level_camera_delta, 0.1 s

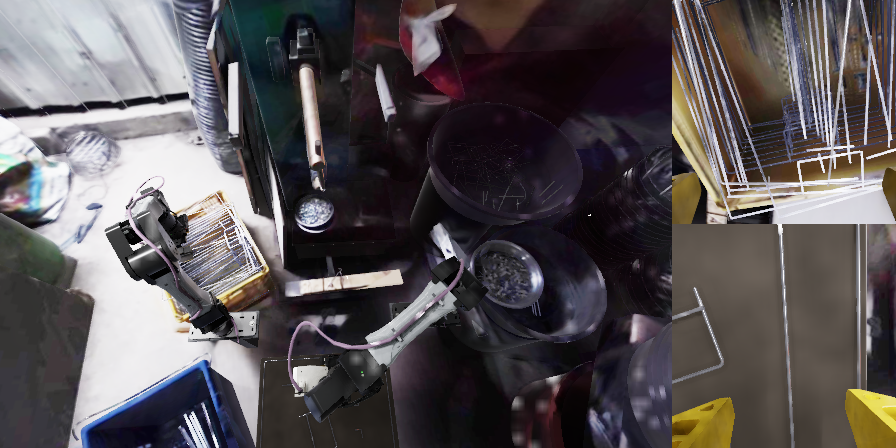R -31 865 22, -34 94 -4, -7 2 100, 59. L -515 958 444, 2 100 -1, -34 2 94, 94. Camera 1355, -1 88 48, 100 1 0

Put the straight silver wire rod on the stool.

R535454525502501496535 L500500500500500500501
